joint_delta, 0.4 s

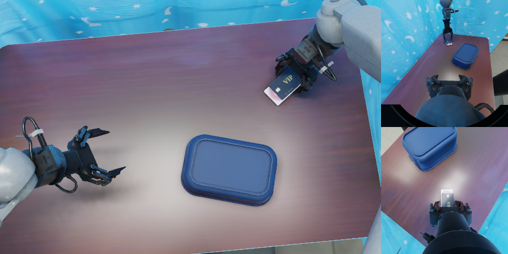R joints 34 60 -124 63 33 26 -43, 510 -271 27, -13 17 -98, 79 61 1, 68. L joints 67 -19 -10 -121 -27 31 35, 339 165 156, 27 -59 -76, -93 -38 -4, 89. Camera 152 7 1222, 21 -1 -98, -7 -100 0

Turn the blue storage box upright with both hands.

R539452497572514473507501 L452467545526547487551472
